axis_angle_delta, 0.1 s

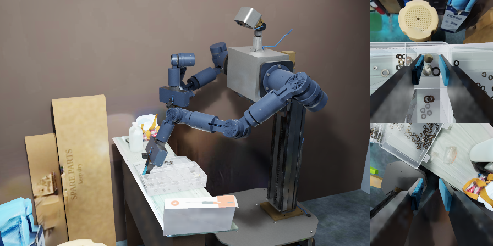R 367 -152 201, 1 0 -100, 55 -84 1, 27. L 584 79 39, 43 -4 -90, -4 -100 2, 25. Camera 952 1616 860, -32 -88 -34, -94 34 0

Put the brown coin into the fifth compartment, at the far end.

right position: 0.0 0.0 0.0; gripper: 2.7
left position: -0.8 0.1 1.5; rotation: 0.94 0.35 0.01 0.7
